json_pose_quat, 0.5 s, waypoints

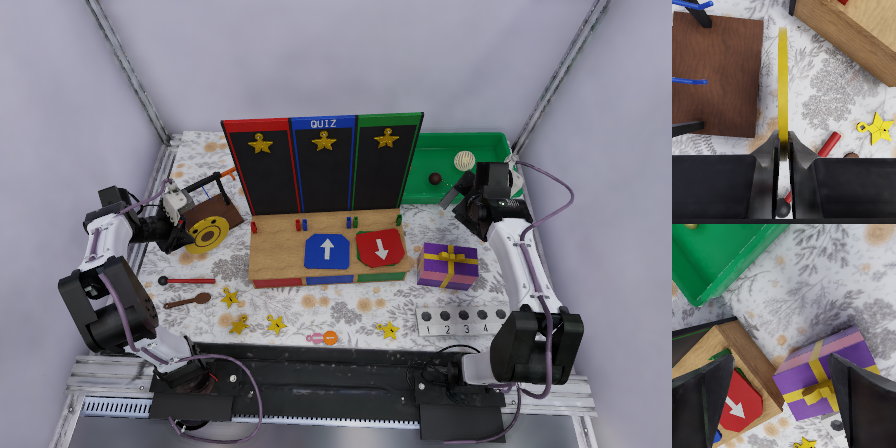R 368 -308 189, 61 -13 -78, -53 -80 -29, 85. L 319 363 117, 48 -57 -66, -74 -67 4, 6. Camera -148 -20 999, 51 1 -86, 4 -100 1
{"right": {"position": [0.368, -0.308, 0.189], "rotation": [0.045, -0.890, 0.317, -0.326], "gripper": 0.085}, "left": {"position": [0.319, 0.363, 0.117], "rotation": [0.184, 0.837, -0.363, 0.366], "gripper": 0.006}}

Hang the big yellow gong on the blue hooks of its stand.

{"left": {"position": [0.355, 0.359, 0.130], "rotation": [0.211, 0.786, -0.388, 0.432], "gripper": 0.000}}
